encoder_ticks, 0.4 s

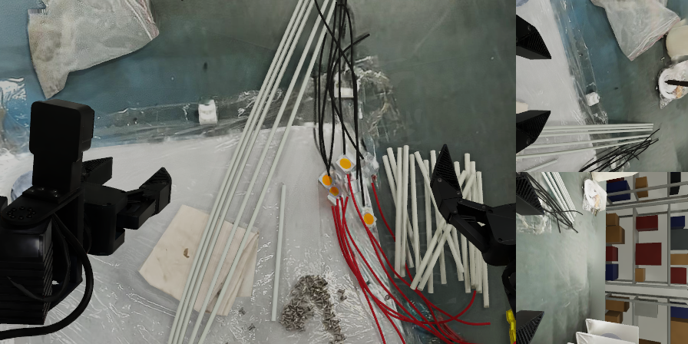R joints 19 -8 -4 -135 -7 36 7, 487 -231 114, 95 12 -28, 13 -99 2, 103. L joints -18 45 -9 -126 119 67 71, 435 185 117, 56 -22 -80, -23 -97 10, 61. Camera 204 40 900, 29 0 -96, 0 -100 0
2267,1958,2004,507,1970,2454,2124,103,1845,2561,1948,619,3400,2810,2858,61

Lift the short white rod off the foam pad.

2267,1958,2004,507,1970,2454,2124,103,1319,2493,1256,810,3711,2431,3075,37
